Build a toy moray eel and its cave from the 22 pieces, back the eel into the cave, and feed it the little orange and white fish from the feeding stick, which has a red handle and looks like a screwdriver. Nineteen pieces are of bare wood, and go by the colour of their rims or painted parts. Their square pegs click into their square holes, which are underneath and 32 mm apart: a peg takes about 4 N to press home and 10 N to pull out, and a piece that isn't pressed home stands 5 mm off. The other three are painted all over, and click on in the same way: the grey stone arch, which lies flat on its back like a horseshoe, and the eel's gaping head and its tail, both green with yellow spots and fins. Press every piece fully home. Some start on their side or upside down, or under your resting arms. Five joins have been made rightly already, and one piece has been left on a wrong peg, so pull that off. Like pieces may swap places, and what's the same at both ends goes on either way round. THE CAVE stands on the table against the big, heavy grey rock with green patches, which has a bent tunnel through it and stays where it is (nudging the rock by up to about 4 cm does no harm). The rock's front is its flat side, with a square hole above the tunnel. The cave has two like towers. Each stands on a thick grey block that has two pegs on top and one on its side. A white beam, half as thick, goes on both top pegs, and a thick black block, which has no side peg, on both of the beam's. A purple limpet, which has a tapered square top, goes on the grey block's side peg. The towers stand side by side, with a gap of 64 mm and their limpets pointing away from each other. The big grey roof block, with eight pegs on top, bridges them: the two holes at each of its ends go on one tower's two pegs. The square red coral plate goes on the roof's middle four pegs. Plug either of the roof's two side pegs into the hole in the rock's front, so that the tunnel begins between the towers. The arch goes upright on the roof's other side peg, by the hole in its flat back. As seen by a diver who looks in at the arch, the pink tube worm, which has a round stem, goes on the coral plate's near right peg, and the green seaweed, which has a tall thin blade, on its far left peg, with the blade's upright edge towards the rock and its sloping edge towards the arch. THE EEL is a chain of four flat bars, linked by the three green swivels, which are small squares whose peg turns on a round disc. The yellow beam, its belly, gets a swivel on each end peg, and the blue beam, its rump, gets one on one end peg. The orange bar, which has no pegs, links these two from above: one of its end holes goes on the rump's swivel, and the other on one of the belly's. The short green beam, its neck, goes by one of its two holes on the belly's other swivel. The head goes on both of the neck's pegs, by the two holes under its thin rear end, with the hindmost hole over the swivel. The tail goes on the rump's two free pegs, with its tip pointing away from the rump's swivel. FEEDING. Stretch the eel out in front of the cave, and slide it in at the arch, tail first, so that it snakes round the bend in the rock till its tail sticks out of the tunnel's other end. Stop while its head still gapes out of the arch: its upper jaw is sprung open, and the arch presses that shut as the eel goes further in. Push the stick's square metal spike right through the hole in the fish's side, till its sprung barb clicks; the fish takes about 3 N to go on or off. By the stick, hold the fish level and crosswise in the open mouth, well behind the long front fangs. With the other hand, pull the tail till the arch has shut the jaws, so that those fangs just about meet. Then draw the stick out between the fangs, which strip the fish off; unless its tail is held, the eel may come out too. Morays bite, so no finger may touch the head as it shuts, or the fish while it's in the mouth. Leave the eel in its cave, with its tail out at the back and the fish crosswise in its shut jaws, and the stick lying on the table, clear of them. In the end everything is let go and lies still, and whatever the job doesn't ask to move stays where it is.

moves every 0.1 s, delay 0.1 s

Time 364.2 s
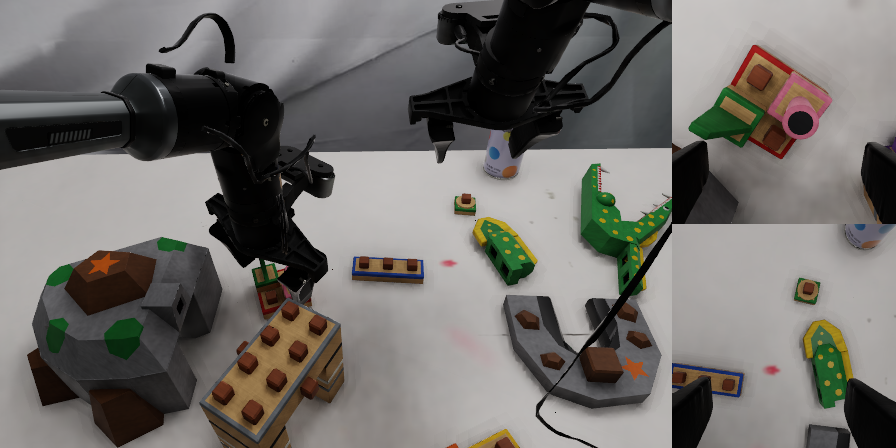C543 R539568355498593538600500504075 L481600337502600508573504432087

L502486514505525493500
L502486515506525493500
L503490514506522493500
L503492512506519494500
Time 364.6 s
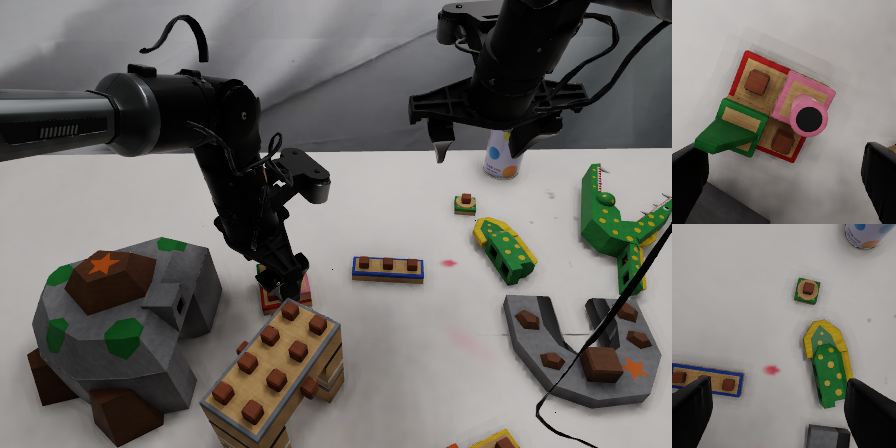C543 R539568355498593538600500504075 L480601339510599506553500415087

L503492511506515494500
L504489510505510495500
L505488510505506496500
L506489509505503497500
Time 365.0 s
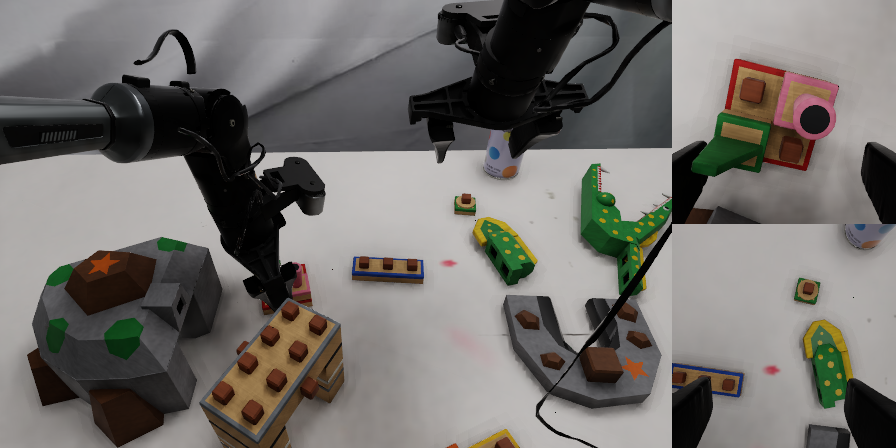C543 R539568355498593538600500504075 L479604340514599504541498409087

L507489509505501497500
L508489509505501497500
L507487508505501497500
L507484507505501497500
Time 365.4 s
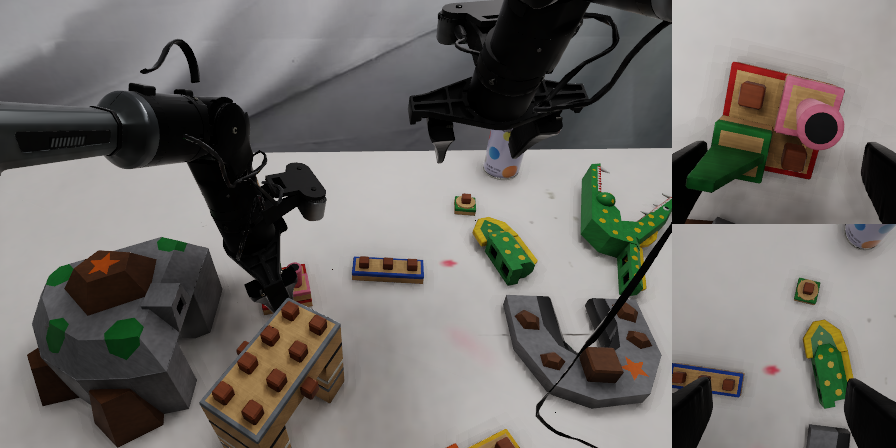C543 R539568355498593538600500504075 L480606340514599504541498409087

L507483507505501497500
L506482507505501497500
L506482507505501497500
L506482507505501498500
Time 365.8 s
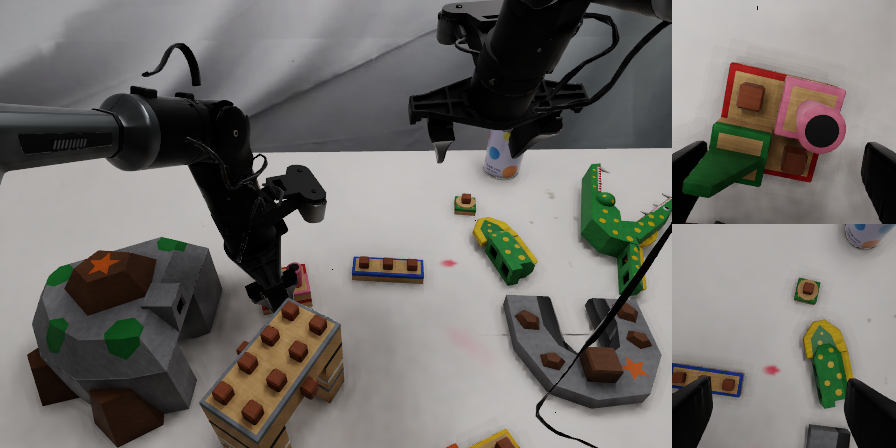C543 R539568355498593538600500504075 L480607340515599505541498409087

L506483507505500498500
L505485506504500498500
L503489506503500499500
L502494504
